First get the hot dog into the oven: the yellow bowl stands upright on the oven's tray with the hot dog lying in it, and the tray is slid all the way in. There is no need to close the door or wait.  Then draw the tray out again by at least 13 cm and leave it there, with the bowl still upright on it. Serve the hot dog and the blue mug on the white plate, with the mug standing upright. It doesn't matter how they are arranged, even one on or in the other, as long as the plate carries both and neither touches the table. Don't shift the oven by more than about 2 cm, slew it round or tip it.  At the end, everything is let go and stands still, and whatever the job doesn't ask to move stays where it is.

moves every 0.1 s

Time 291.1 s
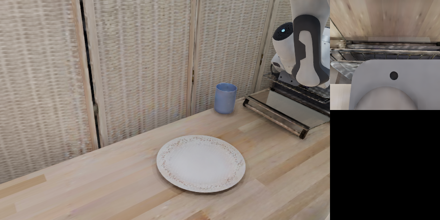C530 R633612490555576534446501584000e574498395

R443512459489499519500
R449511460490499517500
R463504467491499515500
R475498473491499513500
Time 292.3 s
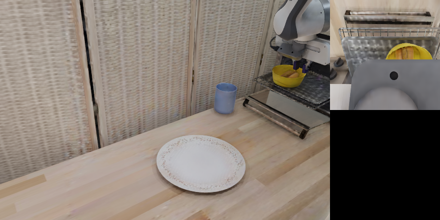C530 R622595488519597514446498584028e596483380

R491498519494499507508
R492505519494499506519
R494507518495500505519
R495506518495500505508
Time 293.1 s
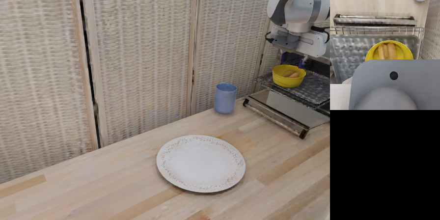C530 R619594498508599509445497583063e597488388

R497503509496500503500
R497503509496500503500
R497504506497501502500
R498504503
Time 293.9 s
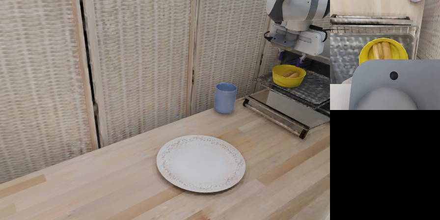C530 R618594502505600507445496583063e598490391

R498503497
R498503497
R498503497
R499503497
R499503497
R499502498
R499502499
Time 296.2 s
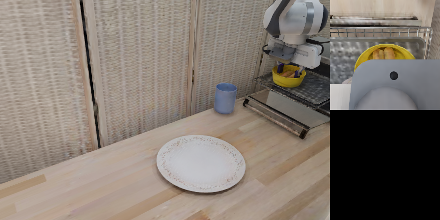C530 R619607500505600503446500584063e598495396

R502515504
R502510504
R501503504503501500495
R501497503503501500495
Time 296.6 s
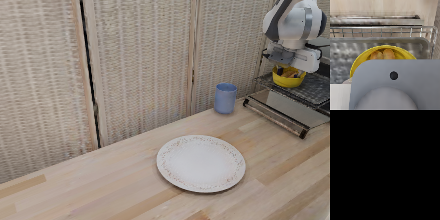C530 R619610501505600503446500584060e598496398

R501496503502501500492
R501496502502501500492
R501497501502500500492
R501498500502500500492
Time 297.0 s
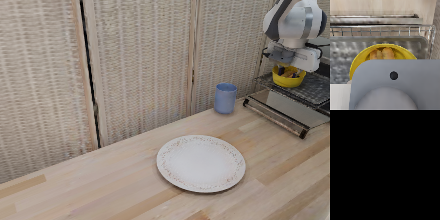C530 R619610501505600504446499584049e598496398

R500499500502500500492
R500499500502500500492
R500498500502500500495
R500498500502500500495
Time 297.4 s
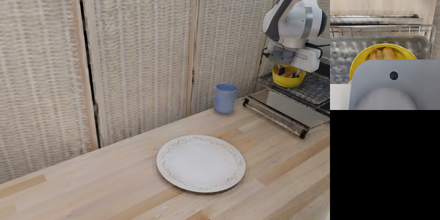C530 R619610501505600504447499584048e598496398

R500490500502500500506
R499481499
R499472498
R498464496
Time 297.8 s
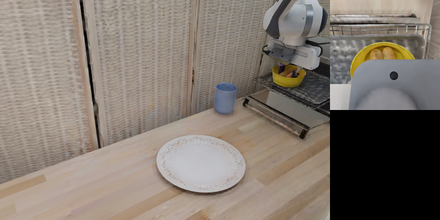C530 R619606502505600505447498584048e598495397

R498465494
R499469493
R500480493
R500488493
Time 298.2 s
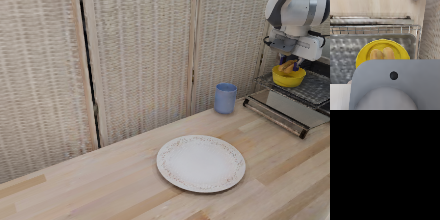C530 R618599502503600506447497585048e598492394

R501494493
R501496493
R501496494
R501496494
R501496494
R501496494
R501496494
R501497494
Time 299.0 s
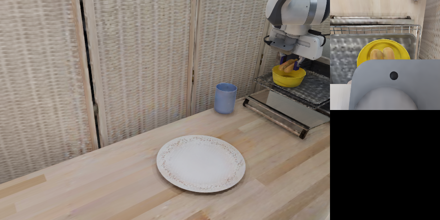C530 R618598502504600506447498584048e598492393

R500498494
R500499496
R499500498
hold
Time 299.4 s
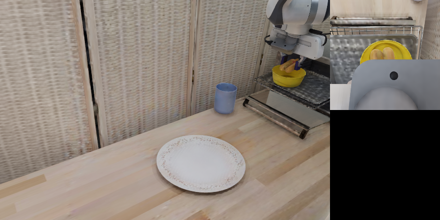C530 R619597501505600505447498585048e598491392

hold
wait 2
R489499493
R478497485499500500500
R468494477499500501500
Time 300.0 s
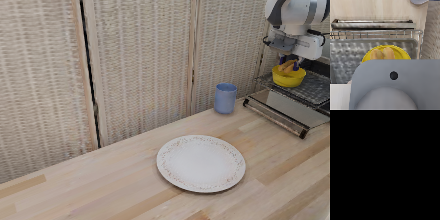C530 R615598498505600504447499585048e597490390

R462492471499500502500
R461491468499500502500
R474493476
R475494475499500501500
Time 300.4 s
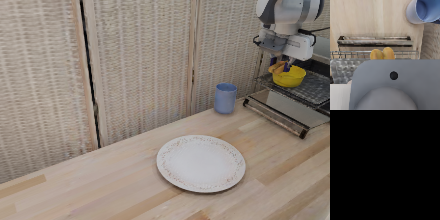C530 R604596491503600502446500584048e595485384

R474495475
R468495472499500502500
R475496478
R473497477
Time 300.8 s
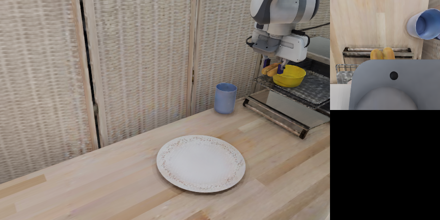C530 R595595483502600500446501584048e594482379

R472500476
R468502473500500501500
R475501480
R474503480
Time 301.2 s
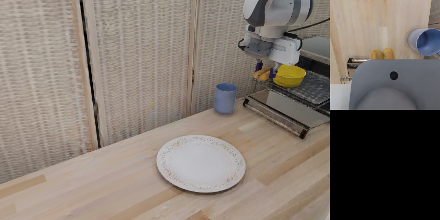C530 R586596475501600498446502584048e592480374

R473505480
R469508476
R476506482
R475508481
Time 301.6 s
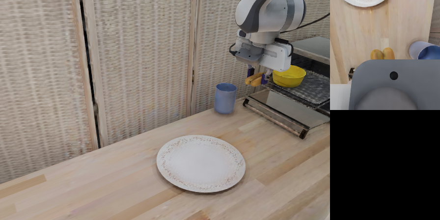C530 R578598468501600498446502584048e591479371

R474509481
R469512478
R476509484
R475509483
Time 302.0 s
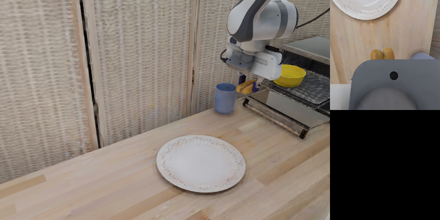C530 R569602461501600498446502584048e590478369

R474510482
R469512479
R476508484
R474509484
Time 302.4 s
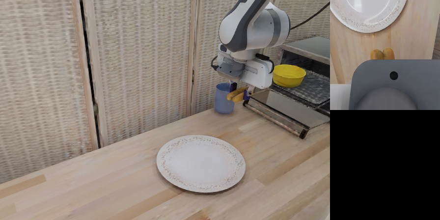C530 R561606455501600498446502584048e588478368

R473509483
R469511480
R476508485
R474509484
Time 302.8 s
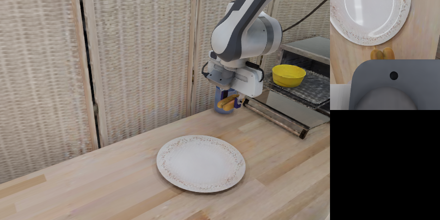C530 R553609448501600498446502584048e586478367

R472510484
R468513481
R474510486
R473512486502500501500
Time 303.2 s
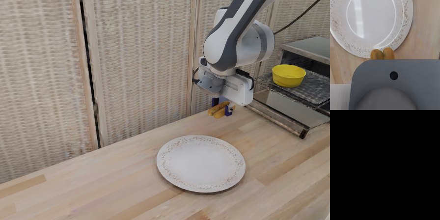C530 R544612441501600499446502584048e584478366

R471514485
R466517482
R473515488
R471516487
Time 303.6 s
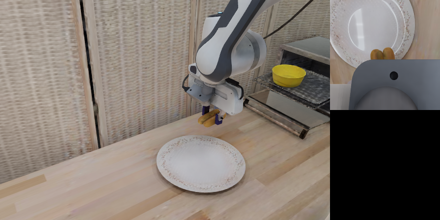C530 R536616434501600499445502584048e581478367

R470518487
R466520484
R466528483
R468534485501500501500
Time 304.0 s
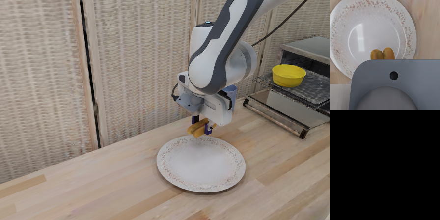C530 R528621427501600499445501584048e577480369

R476531491
R482533497
R487532503
R489530506
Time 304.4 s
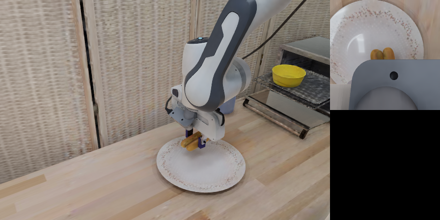C530 R524629422501600499445502584048e571484373

R491523509
R492520511
R493518512
R494517512
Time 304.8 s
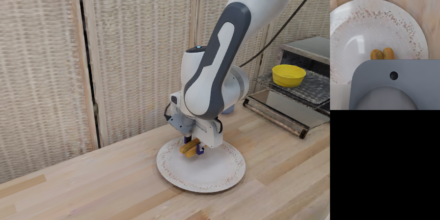C530 R523634422501600499445502584048e569487377

R494517512
R494516511
R494514511
R495513511
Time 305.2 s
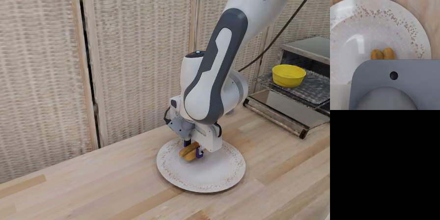C530 R523637422501600499445502584048e567489379

R495513512
R495512512
R495510512
R495508511
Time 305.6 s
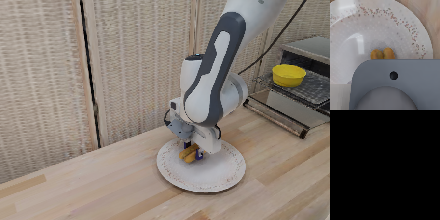C530 R523639422501600499445502584048e566490380

R495507511
R496506511
R496506511
R496505511
R496505511
R496505511
R496505510
R496505510
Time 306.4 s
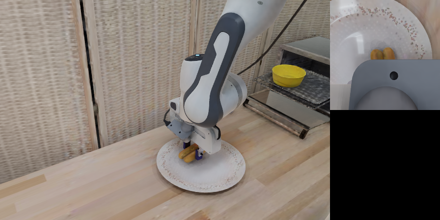C530 R522639423501600499445501584048e566490380

R496505509
R497505507
R497504507
R497504507
R497504507
R497504506
R498504506
R498503506
R498503506
R498503506
R497503506
R498503506
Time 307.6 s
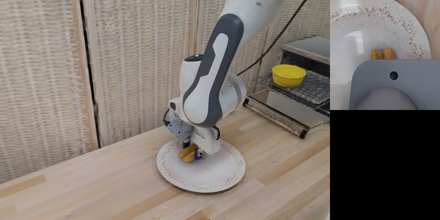C530 R522640423501600499445501584048e565491381

R498503505
R498503505
R498503504
R498503504500500501523
R498503504500500501523
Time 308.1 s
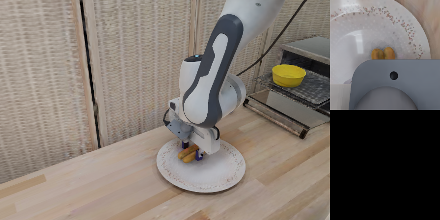C530 R522640424501600500445501584064e565491381

R498502504500500501512
R498502504
R498502504
R498502504
R499489504
R499476504
